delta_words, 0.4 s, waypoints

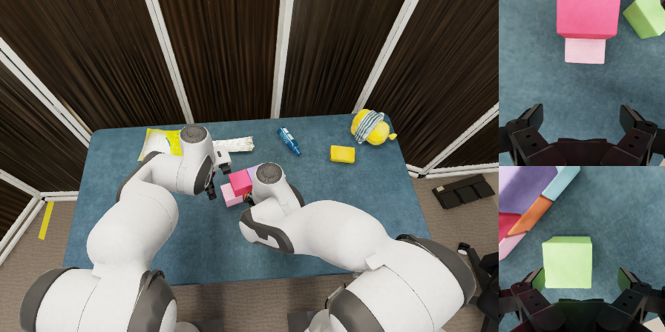R 36 1018 339, -1 100 1, 90 1 -43, 85. L -164 955 414, -3 100 -1, 37 0 -93, 85. Camera 1129, -2 89 46, 100 2 0

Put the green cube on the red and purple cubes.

R left 17 down 19 away 5 tipnear 1 open 1 L left 19 up 1 near 19 tipaway 1 cw 1 tipright 1
